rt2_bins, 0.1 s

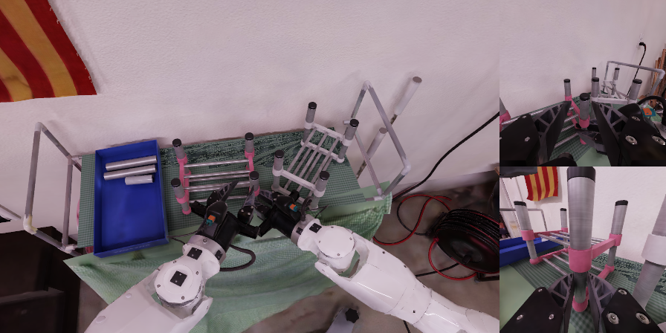R 610 62 39, 76 60 -24, 61 -79 -4, 16. L 573 89 164, 80 -56 -22, -56 -83 3, 42. Camera 264 126 813, 49 -8 -87, -16 -99 0

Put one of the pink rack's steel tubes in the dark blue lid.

0 127 129 128 128 128 129 255 135 123 119 128 128 128 136
